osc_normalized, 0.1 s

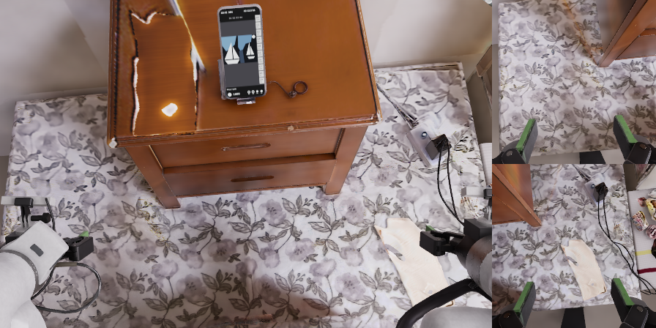R 351 -365 398, 48 2 -88, -1 -100 -2, 85. L 350 372 402, 48 1 -87, 1 -100 -1, 86. Camera 147 -17 1348, 34 4 -94, -1 -100 -4

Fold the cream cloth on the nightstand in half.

[-0.027, -0.020, -0.062, 0.015, 0.027, -0.066, -0.06, 0.027, -0.014, -0.033, 0.055, 0.036, -0.025, -1.00]
